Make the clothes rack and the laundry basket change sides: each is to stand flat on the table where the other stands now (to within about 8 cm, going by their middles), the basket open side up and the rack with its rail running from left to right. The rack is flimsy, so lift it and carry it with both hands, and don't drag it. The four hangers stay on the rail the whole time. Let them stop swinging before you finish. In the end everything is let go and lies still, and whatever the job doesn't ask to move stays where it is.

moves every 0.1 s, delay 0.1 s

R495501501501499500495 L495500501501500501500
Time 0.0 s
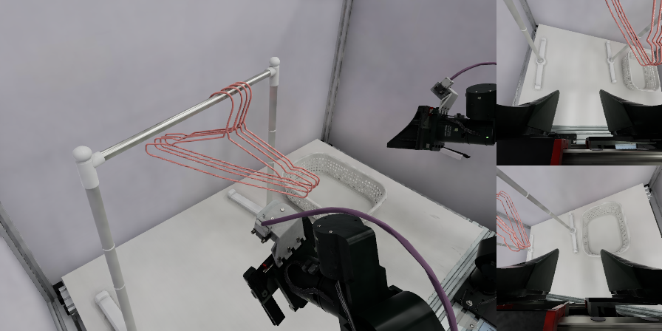C537 R597620434432534565573541555086 L511625342444546569569480570085

R490502502503498500495 L490501501501499502500
R476505504507495500491 L476502503503499506491
R462507507511493501494 L466501506505500510491
R465503507511493502500 L470497508506501510493
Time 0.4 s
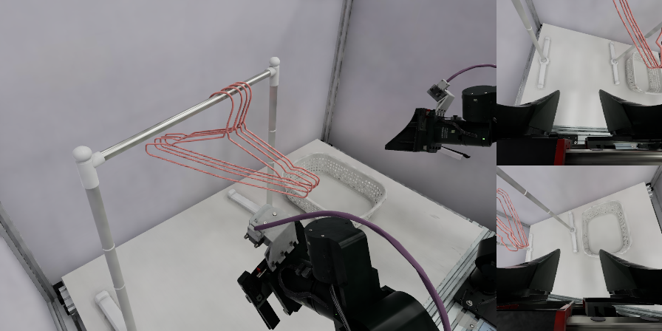C537 R592623434430535562571540558077 L505628340440547565565482574077

R462498509514494503495 L469491511508503513495
R461492511517494505495 L467487514509505515495
R456492510518493506500 L462489513509504516500
R453497511519493506494 L458489511509504517494
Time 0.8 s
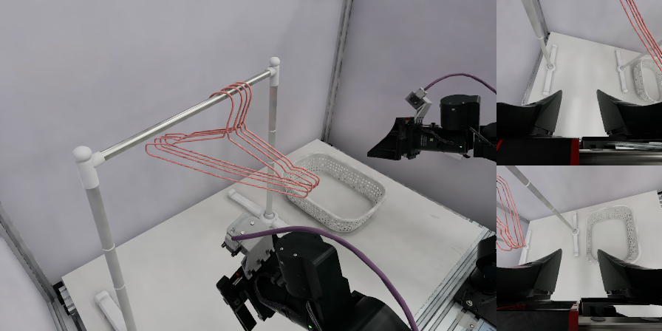C537 R581627435425530559566534567072 L494630340435540565564484575072

R453496511519494507495 L458487513509505519495
R456491509519494507500 L460487513508505518500
R455489509520495508495 L460486512508505519495
R454489509520495509495 L460485511507505519495
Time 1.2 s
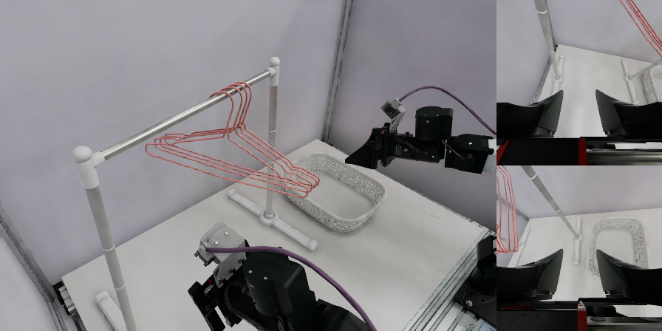C537 R568632437420522556560527575067 L481632341431530566565487575066

R458491508519495509500 L463486508507505519500
R457493507519495509500 L463486507507505519500
R456492506520495510500 L464486507507505519500
R458489504519495510500 L467485506506504519500
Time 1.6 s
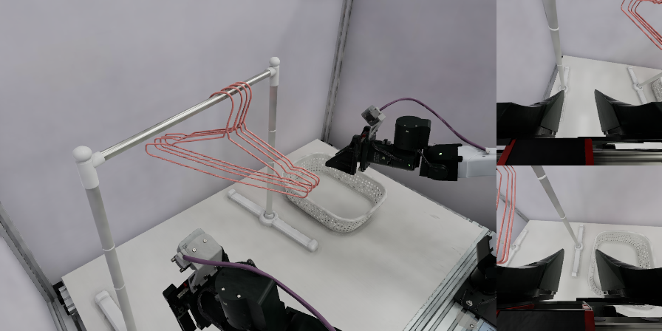C537 R555636440416512554555518581063 L469633341428519567567492574063

R457492503519495510500 L467485505506504519500
R459491502519495511500 L468485504505504519500
R459489501519495512500 L469485503505503518500
R471484500516496511500 L479486503504503515500
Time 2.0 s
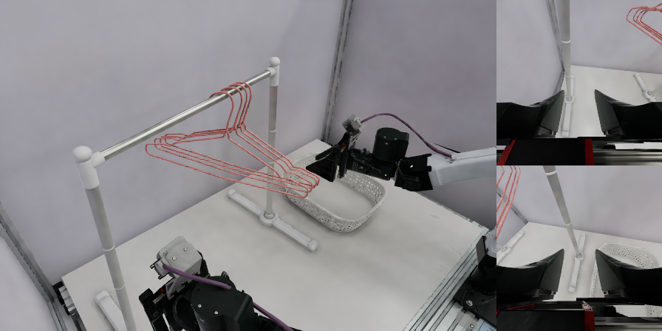C537 R543642441414503551551509586063 L458634341427509567567496574063

R475478499515497511500 L485487503503503514500
R478472499514497512500 L488486502503503513500
R477473498513497511500 L486488501503503512500
R477477498512497510500 L487493501502502510500
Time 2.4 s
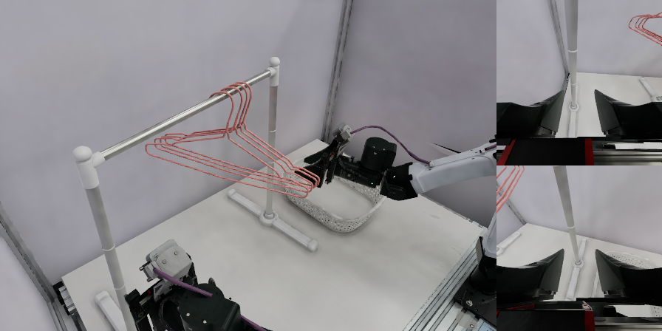C537 R537644442413496549549504587063 L453632341427501568568500573063

R480476497511498510500 L490495501501502509500
R483473497510498510500 L493494501501502508500
R487473497509498509500 L496493501501502507500
R488473498508498508500 L495494500501502507500
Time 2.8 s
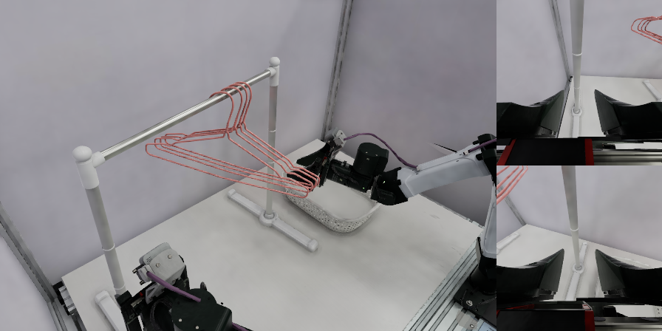C537 R533645442412491547547500588063 L450632341427498568568502573063

R487475498508498508500 L495496500501502506500
R486478498508498508500 L494497500501501506500
R487480498507498507500 L495498500500501506500
R490480497506499507500 L497498501500501505500
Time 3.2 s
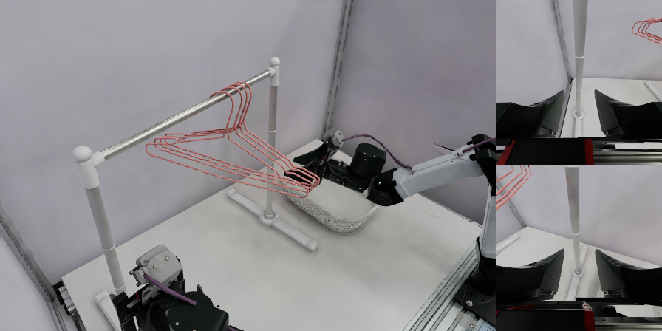C537 R531645442412488546546499589063 L449632341427495568568503573063

R492477496506499507500 L498497500500502505500
R493475496505499507500 L499497500500502504500
R493476497505499506500 L500498500500502504500
R494478497505499506500 L500498501500501503500
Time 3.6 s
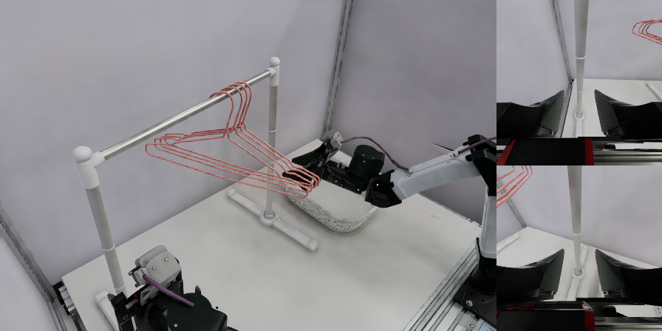C537 R530645442412487545546498589063 L448632341427494568568504573063

R494479497505499506500 L500498501500501503500
R495483497504499505500
R497489498502500503500
R499495499
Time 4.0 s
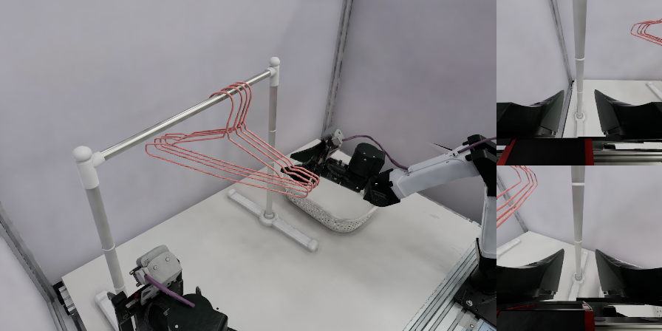C537 R529640441412481544545497589063 L448631341428493569569505572063

hold
hold
hold
hold
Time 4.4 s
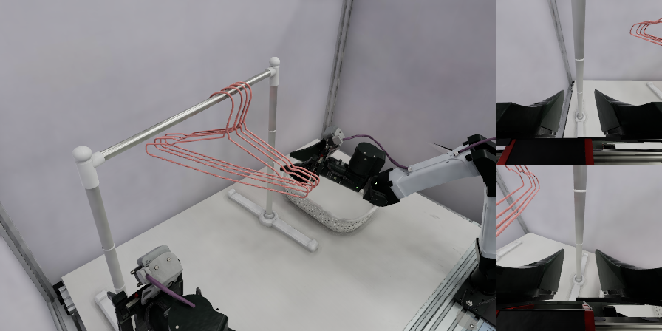C537 R529639441412480544545497589063 L448631341428492569569506572063

R489499505 L492500508
R478497510 L484499516
R468495514500500499494 L476496524500500500494
R466500516499500497494 L472486528501500502494
R472506515498500495489 L477477525502499504489
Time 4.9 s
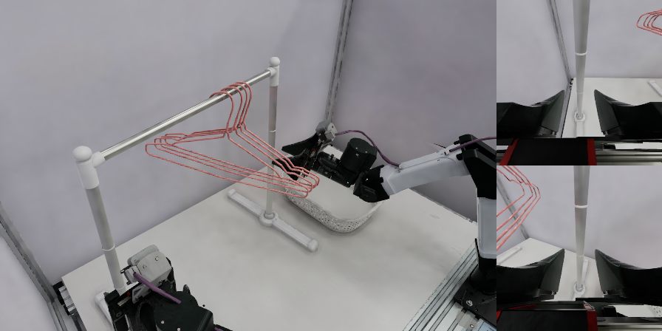C537 R520634444413476543545497589058 L442636346429497570570504571057

R478508514498500495492 L481475520502498505493
R487511511498500494487 L487477513502498505488
R492511509498500495492 L491479510502498504492
R496511506498500495487 L494482507502498504487
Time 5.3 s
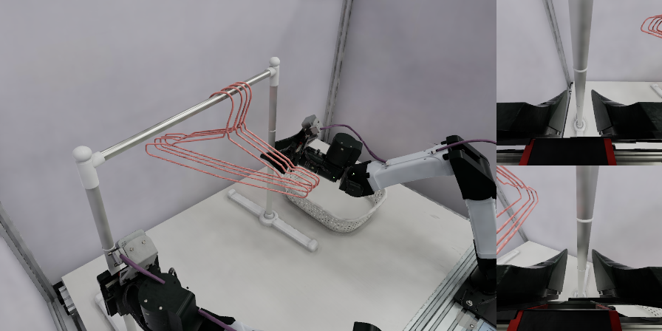C537 R514634446413477543545497589044 L438634351429496570570505571044

R499510505498501496491 L497482505502499504491
R500510505498501496494 L498483505502499503494
R501509505498501496500 L498482504502499503500
R501509506498501496500 L498482504502499503500
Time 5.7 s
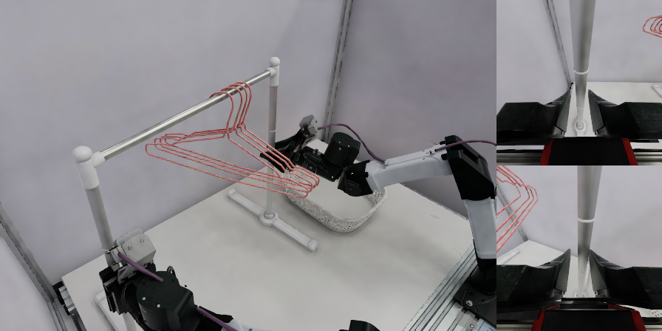C537 R513634447413477543545497589036 L437634351428496570570505572036

R501508506499501496500 L498483504502499503500
R501507504499500497464 L499486504501499503465
R500505503499500498464 L500493502501500501465
R499504500499499499477 L500498501500500500478
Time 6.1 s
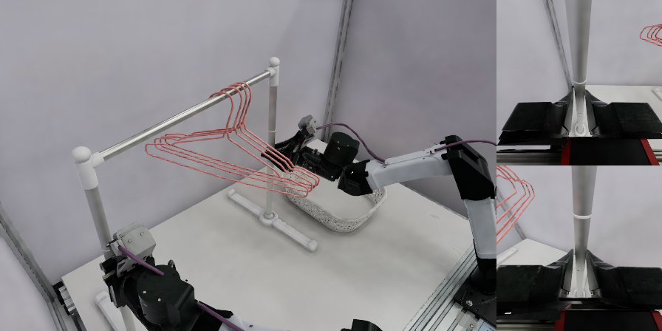C537 R514635448413480545546497589019 L437630352428493569569506572019

R499504499500499499482 L500499500500500500482
R499504498500499499482 L500498500500500500482
R499503498500499499482 L500498500500500500482
R499501499 L500496500
R499498499 L500493500
R499489499 L500484500
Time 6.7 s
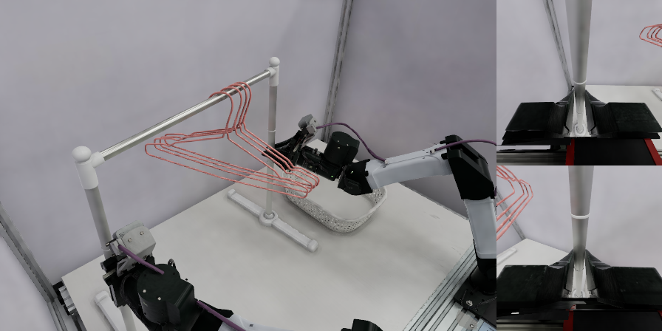C537 R514635448413480545546497589019 L437630352428494569569505572019

R499480498 L500475500
R500463498 L501458500
R501446498 L502441500502500504490
R503428498502499503490 L503424499504500505490
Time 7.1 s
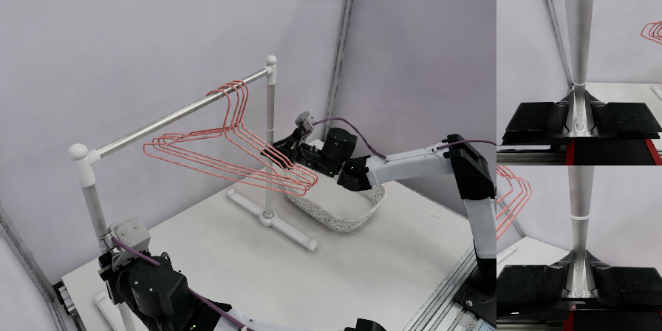C537 R512634449412486545546498589019 L435628352428502569569505572019

R506413497504499505490 L505411499506501507490
R508421497505500507490 L506420500508501509490
R510421495506500508490 L508421500509501510490
R511424495506500507490 L508425500508501509490
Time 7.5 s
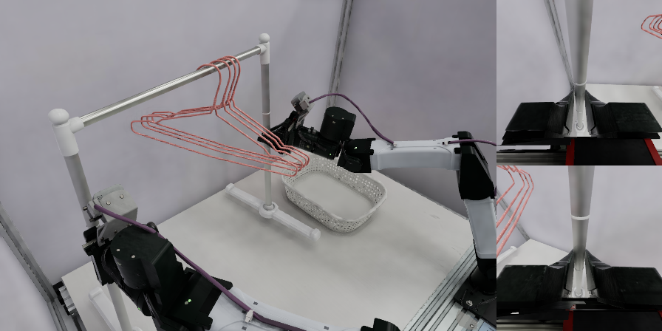C537 R510621449411488545545499589019 L434614352427503568568506573019

R511428496506500506490 L508430500508501508490
R511430496507500508490 L508431500509501510490
R509443496507500509490 L509443498509501510490
R508456496507500508490 L507455499508501510490
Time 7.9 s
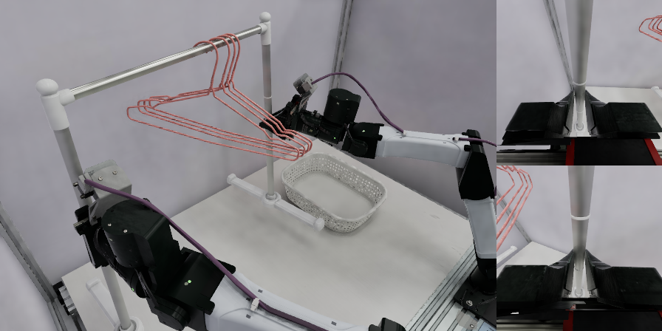C537 R511611449411490545545499589019 L435605352427504569569505572019

R507463497507500508490 L506462499508501509490
R507464497507500509490 L506463499508501510490
R507461498507500510490 L506459499509501511490
R507458498508500511490 L507456499509500512490
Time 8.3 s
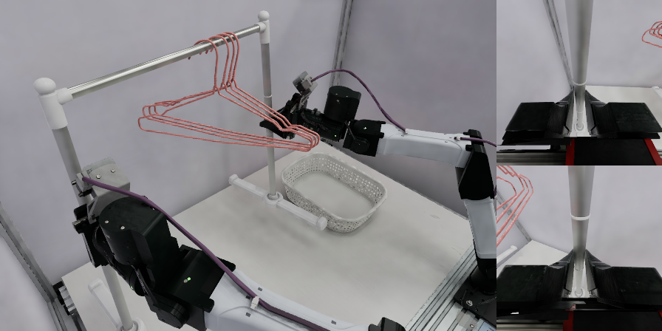C537 R511612449411492545545499589019 L435607352428506569569505572019

R507458498508500511490 L507456498509500512490
R507459497508500511490 L506457498509500511490
R506462497507500510490 L506460499509500511490
R506467498506500509490 L506465498508500510490
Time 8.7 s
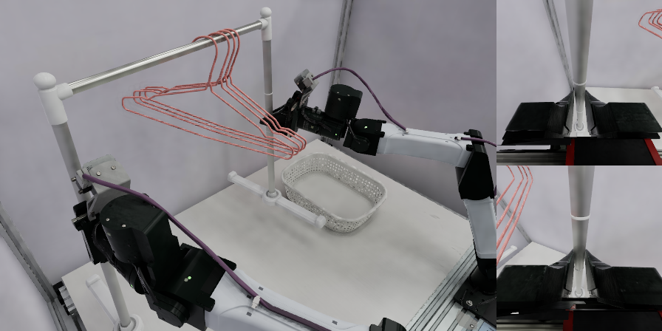C537 R512608449411488545546498589019 L435603352428502569569505572019

R506474498505500506490 L506472498506500508490
R506482498503500504490 L505480498504500506490
R505490497 L504488499503500503490
R504496498 L502495500
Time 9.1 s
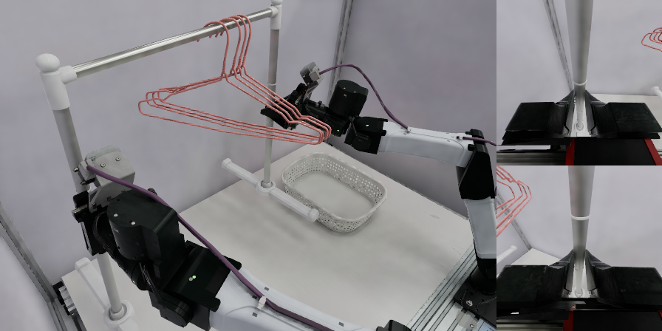C537 R513601449413480544546496589019 L436596352428494569569506572019

R501503499
R499508500498500498490 L498504501
R498510500497499498490 L497506501
R497510500497499498490 L497506501
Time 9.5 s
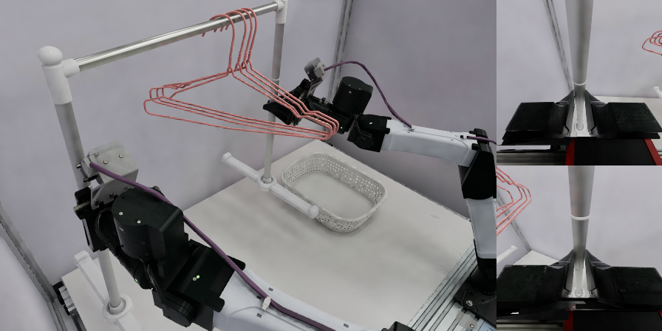C537 R514599449413478544546496589019 L437594352428492569569506572019

R498510500497499498490 L497506501
R498510500497499498490 L498506501
R498510500497499498490 L498506501
R498510500497499498490 L498506501
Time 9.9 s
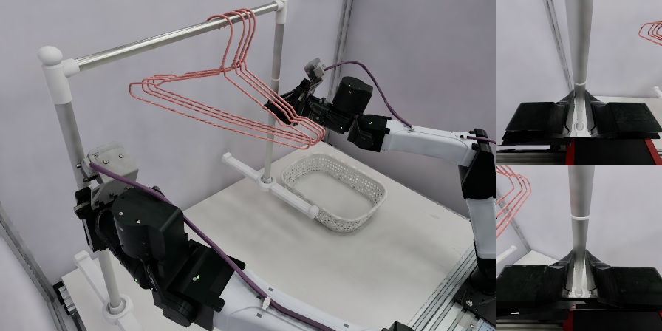C537 R514599449413479544546496589019 L437594352428492569569506572019

R498510500498499498490 L498505500
R498509500 L498506501
R498508499 L498505501
R498508499 L498505501
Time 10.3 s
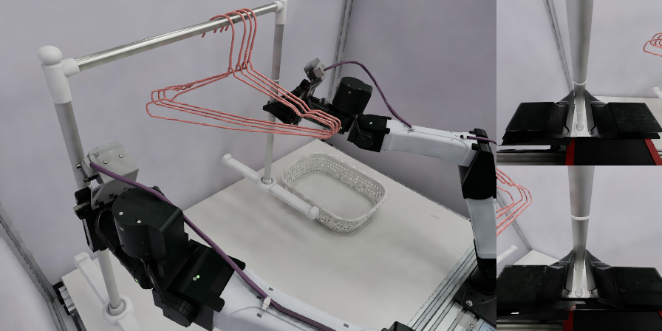C537 R514600449413480544546496589019 L436594352428492569569506573019

R498507499 L498505501
R498505500 L498505501
R499503500 L499505501
R499502501 L499505501
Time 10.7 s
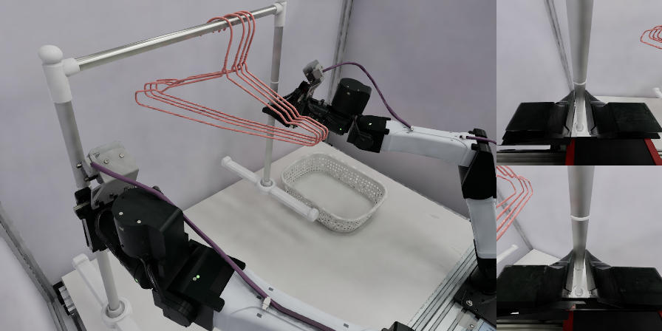C537 R513601448412481544545498589019 L436594352428492568568507573019

L498505501
L498505501
R501501502 L500505502
R503501503 L502505504
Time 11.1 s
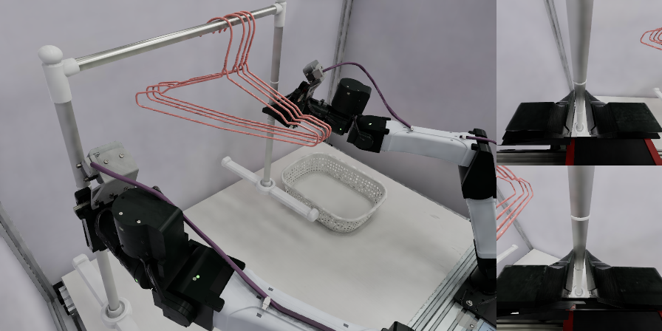C537 R513601448412481544545497589019 L436594352428492568568507573019

R509501507 L507504509
R514500510501501500490 L512503514500501499490
R522498515 L520502520
R527494518 L525500523500502499490
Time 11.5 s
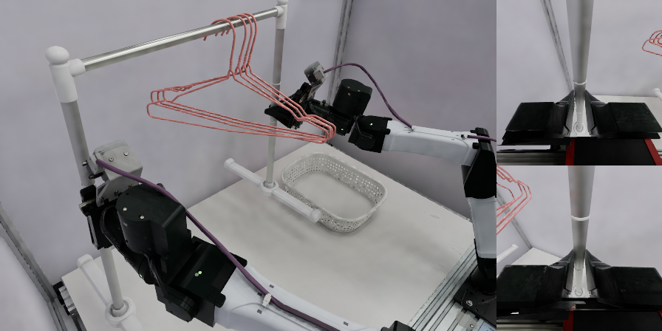C537 R516604451412483545546498589019 L438596356428494569569507572019

R532492521502501501490 L531497525
R535488522503500502490 L536492525
R529486517503500503490 L532489517
R529484516504499504490 L534486515502499503490
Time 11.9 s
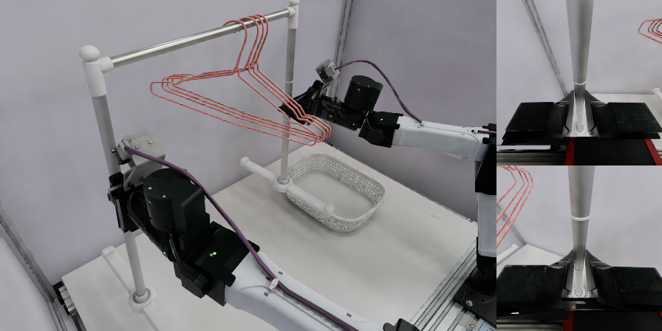C537 R527606461413487548548498588019 L446600368430498571571505570019

R530482517504500505490 L535484513503499504490
R532482519504500505490 L537483514503499504490
R534480520504500506490 L539482517503499504490
R536479521504500506490 L539480519503500505490
